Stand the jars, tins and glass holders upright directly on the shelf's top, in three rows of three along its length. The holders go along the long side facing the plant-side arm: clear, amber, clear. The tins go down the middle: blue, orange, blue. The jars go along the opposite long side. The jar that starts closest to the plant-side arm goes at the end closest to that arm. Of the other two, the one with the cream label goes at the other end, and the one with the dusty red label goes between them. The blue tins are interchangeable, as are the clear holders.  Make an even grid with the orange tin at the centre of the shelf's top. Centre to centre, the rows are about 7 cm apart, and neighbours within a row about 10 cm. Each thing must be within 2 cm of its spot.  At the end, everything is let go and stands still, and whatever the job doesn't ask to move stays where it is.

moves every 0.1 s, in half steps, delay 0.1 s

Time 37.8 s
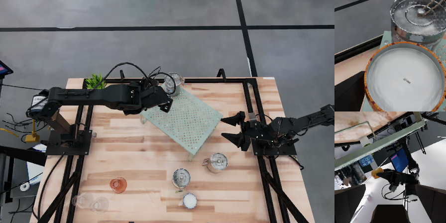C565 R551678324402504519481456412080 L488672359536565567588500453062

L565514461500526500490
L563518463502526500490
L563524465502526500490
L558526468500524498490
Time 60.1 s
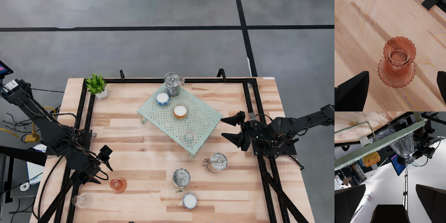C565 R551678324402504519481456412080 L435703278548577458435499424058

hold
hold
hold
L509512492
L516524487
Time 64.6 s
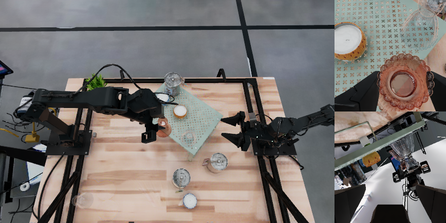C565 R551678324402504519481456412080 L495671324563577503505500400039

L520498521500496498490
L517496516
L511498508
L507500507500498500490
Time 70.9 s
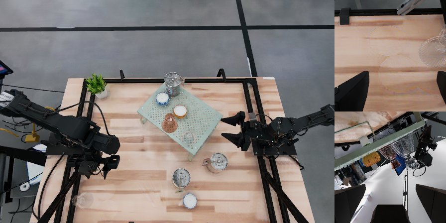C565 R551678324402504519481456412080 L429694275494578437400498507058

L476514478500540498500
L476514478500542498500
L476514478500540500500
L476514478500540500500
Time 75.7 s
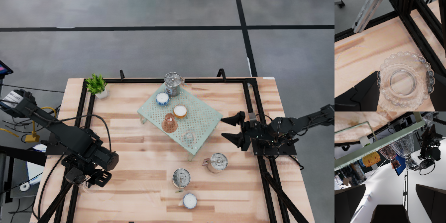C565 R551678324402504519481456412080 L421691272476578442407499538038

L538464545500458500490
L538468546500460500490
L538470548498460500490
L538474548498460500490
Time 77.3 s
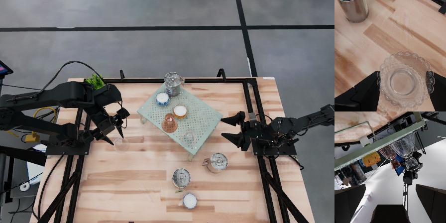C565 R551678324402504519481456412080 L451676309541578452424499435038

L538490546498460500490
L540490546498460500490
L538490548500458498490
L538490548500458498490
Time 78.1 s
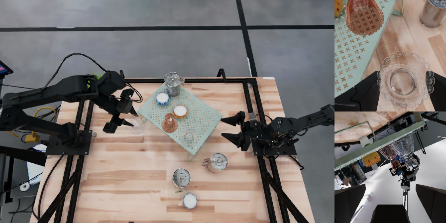C565 R551678324402504519481456412080 L466673328560578481471499404038

L536488549500460498490
L536490549498460498490
L534492545498462498490
L523494527498476498490
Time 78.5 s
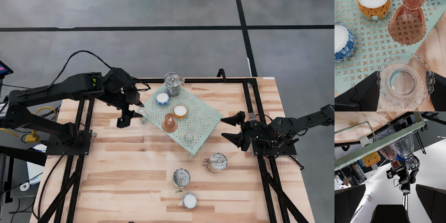C565 R551678324402504519481456412080 L474672338563577501502500400038

L518496523500480498490
L518498523500480500490
L518500523500478500490
L515498520500482498490
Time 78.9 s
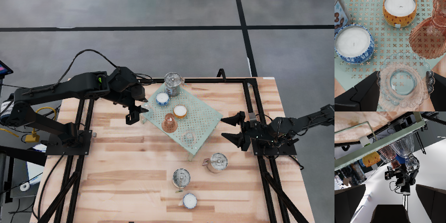C565 R551678324402504519481456412080 L477671342563577509514500401038

L510498511500490498490
L505502507500494500490
L505506507498494500490
L505508507498494500490
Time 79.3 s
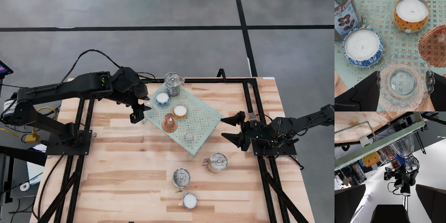C565 R551678324402504519481456412080 L479672345562577514521500402038

L505508507500494500490
L505508505500494500490
L505508505
L505508505500496500490
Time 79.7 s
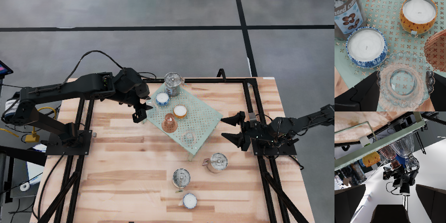C565 R551678324402504519481456412080 L480673346561577516525500403038

L503504504
hold
hold
hold
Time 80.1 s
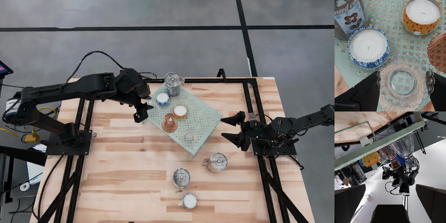C565 R551678324402504519481456412080 L481674347561577517526501404038

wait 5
L500508500
L500516500
L502520498
L502514500
L500508500500500500521
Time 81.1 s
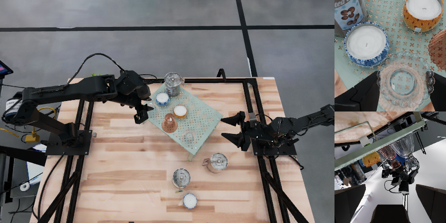C565 R551678324402504519481456412080 L481677346561577517526500404038

L498504500500500500521
L500500500500500500519
hold
hold
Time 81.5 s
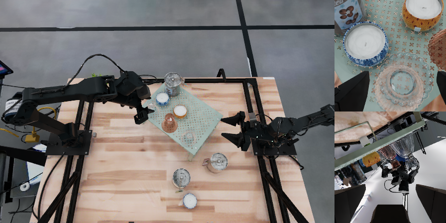C565 R551678324402504519481456412080 L481677346562577517526500404058

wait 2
L485486496
L470470493
L447454484
L432446481
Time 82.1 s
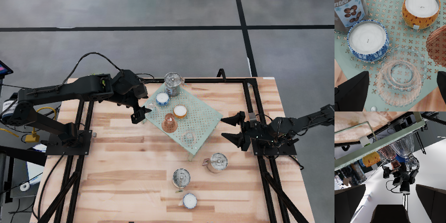C565 R551678324402504519481456412080 L477673345561577517526500404058

L428452479500500498500
L432464481
L438472482500500498500
L460482490
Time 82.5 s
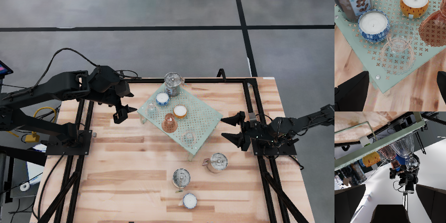C565 R551678324402504519481456412080 L464664342562576517527500404058

L468486491501500496522
L466486491503500493522
L466486489503500491514
L472490492
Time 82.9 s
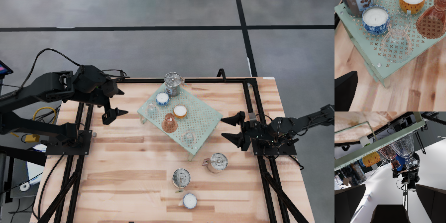C565 R551678324402504519481456412080 L456660340565574518527500404078

L483494495
L485494496
L487494496502500498500
L487494496
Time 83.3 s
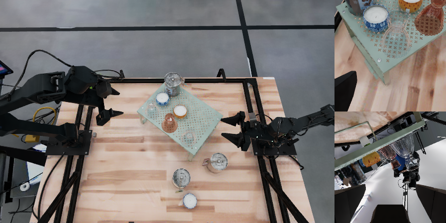C565 R551678324402504519481456412080 L452659339566573518527500404079

L489496498
L489496498
L491494497
L491494497
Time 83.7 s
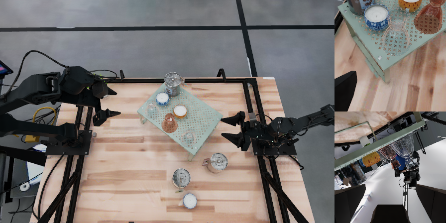C565 R551678324402504519481456412080 L450658338567572519527500404079

L491496497
L494498501
hold
hold
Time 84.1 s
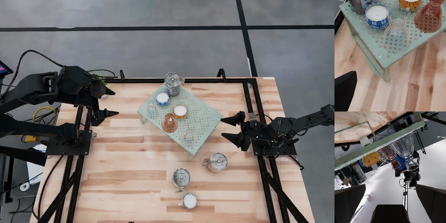C565 R551678324402504519481456412080 L449657338567572519527500404079

hold
hold
R499506494501498496500
R496518478502490486500
R493536457505482471500
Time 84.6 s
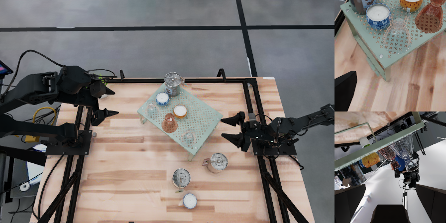C565 R551679323402506517482457412080 L449657338567572519527500404079

R496554438509476456500
R506566426512472447500
R520570424519468442500
R533570428525468441500
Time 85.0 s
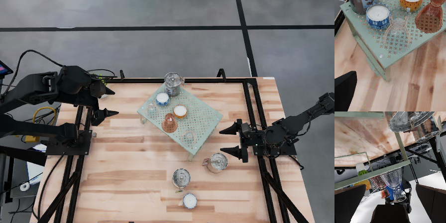C565 R552692308409541500487471405080 L449657338567572519527500404079

R542566434527470443500
R546558444528472449500
R544544460528478459500
R536530472523482470500
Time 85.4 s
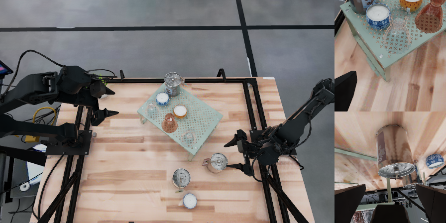C565 R561705297431572496500495400080 L449657338567572519527500404079

R524518484515490481500
R510506496507496493500
hold
hold
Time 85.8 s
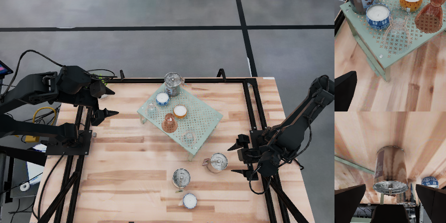C565 R564707296437578498504501400080 L449657338567572519527500404079

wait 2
R496510499
R492520499
R490526500
R490526500
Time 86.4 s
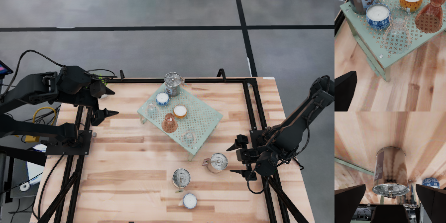C565 R563709296437577498504501400080 L449657338567572519527500404079

R488526500
R486524500
R484522501
R482522501
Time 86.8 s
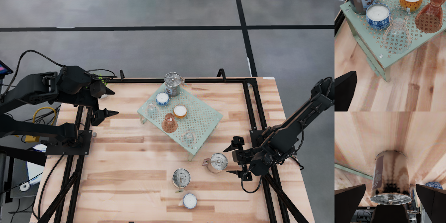C565 R560714296437577498504501400080 L449657338567572519527500404079

R480518499
R478518500
R475514498
R474510500
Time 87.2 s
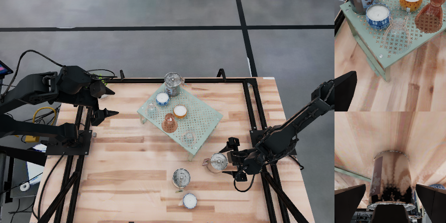C565 R556718296437578498504501400080 L449657338567572519527500404079

R476506500
R478506500
R486502498
R494498499500500500460
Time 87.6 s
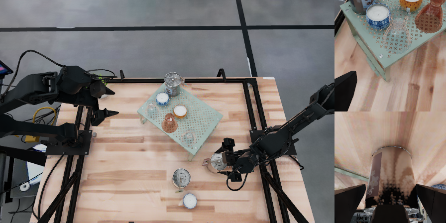C565 R552719295437578498504501400080 L449657338567572519527500404079

R500500500500500500460
R500500500500500500460
R500500500500500500460
R500500500500500500460
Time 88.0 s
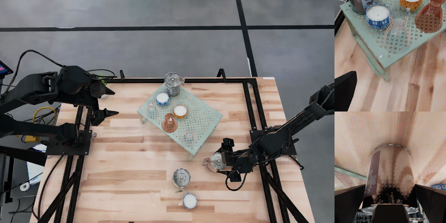C565 R551719295437578498505501400075 L449657338567572519527500404079

R504492501
R506480501
R512478500
R516480499
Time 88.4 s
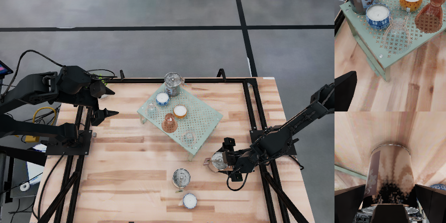C565 R553718295438578498505501400075 L449657338567572519527500404079

R514486500
R508490501
R506492501
R506492501
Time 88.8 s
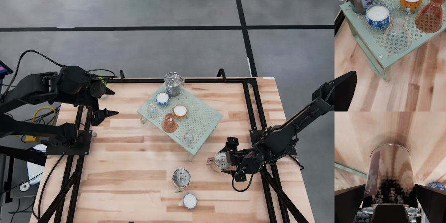C565 R555715295438578498505501400075 L449657338567572519527500404079

R506492501
R504494499
R504496499
R506494499
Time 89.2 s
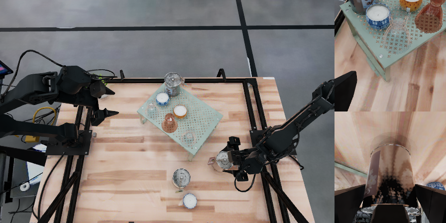C565 R557714295438578498505502400075 L449657338567572519527500404079

R506494501
R506494501
R506494499
R506494499
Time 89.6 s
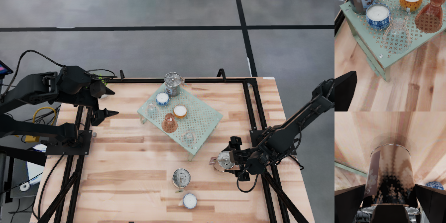C565 R558714296438578498505502400075 L449657338567572519527500404079

R502496500
hold
hold
hold
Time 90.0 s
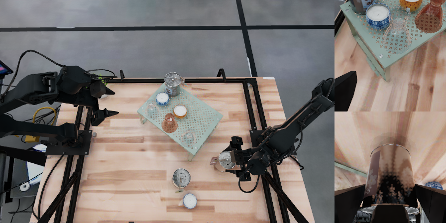C565 R559713295438578498505502400075 L449657338567572519527500404079

hold
R494490503
R486468510500502500490
R477440520498506498490
R473414535500506498490
R476390549500508498490
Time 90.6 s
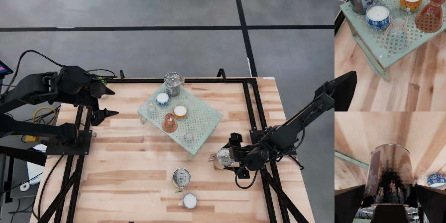C565 R555703299438579500501500400075 L449657338567572519527500404079

R486376563500508498490
R501370571500508500490
R520376572500506502490
R535388565500506502490
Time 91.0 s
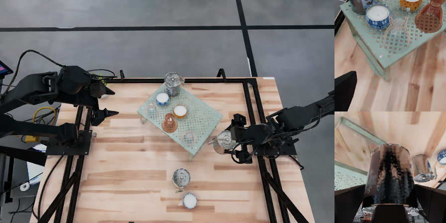C565 R553681311439579503496500400075 L449657338567572519527500404079

R541404554498506502490
R541426538500504502490
R528456520
R511484506
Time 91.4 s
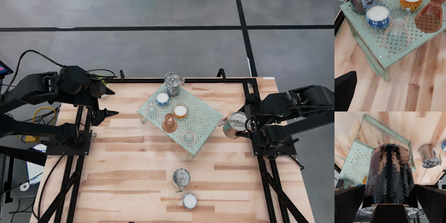C565 R560664321438578505492500400075 L449657338567572519527500404079

hold
hold
hold
hold
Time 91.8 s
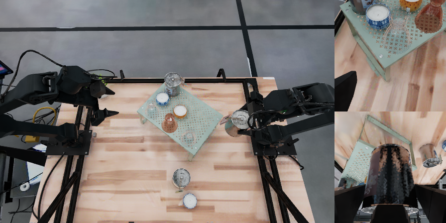C565 R561663321438578505492500400075 L449657338567572519527500404079

R490500502
R465502510
R433510525501498496490
R406518548
R392526572500496498490
